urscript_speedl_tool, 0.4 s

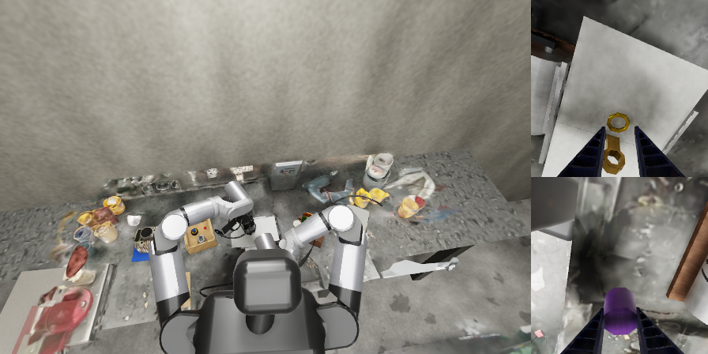R 20 1085 327, 0 100 0, -42 0 91, 32. L -95 1050 524, 0 100 0, -54 0 84, 31. Camera 1155, -1 78 62, 100 1 0

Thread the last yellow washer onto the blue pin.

speedl(in_tool([0.000, 0.000, 0.000, 0.00, 0.00, 0.00]), a=5) # right
rq_move(255) # right
speedl(in_tool([-0.001, -0.002, 0.014, 0.00, 0.00, 0.00]), a=5) # left
rq_move(182) # left
